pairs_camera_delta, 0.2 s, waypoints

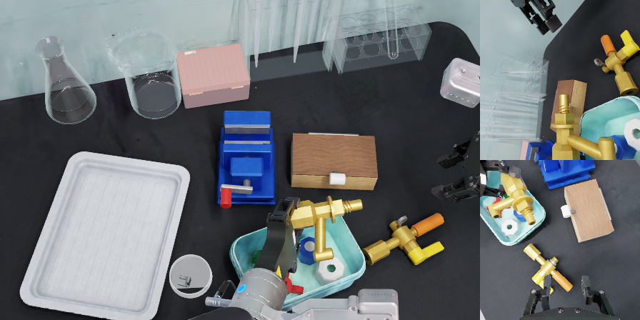R 276 20 815, -50 31 81, 32 -80 50, 42. L 72 80 837, 32 -51 80, 17 86 48, 35. Camera 852, 0 -53 -85

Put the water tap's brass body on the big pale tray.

R: position x=+0 y=+0 z=+0 rotation rx=+0.3 ry=-0.1 rz=+0.3 | L: position x=-1 y=+27 z=+8 rotation rx=-5.3 ry=+9.3 rz=-15.3 grip=-14
